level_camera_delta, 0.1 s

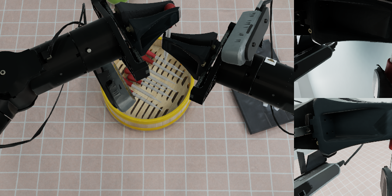R 25 489 266, -88 8 46, 46 25 85, 5. L 16 439 281, 89 1 45, -44 22 87, 10. Camera 865, -2 94 35, 100 2 0

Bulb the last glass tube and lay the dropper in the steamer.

R499499500499500501495 L502504499499501501490
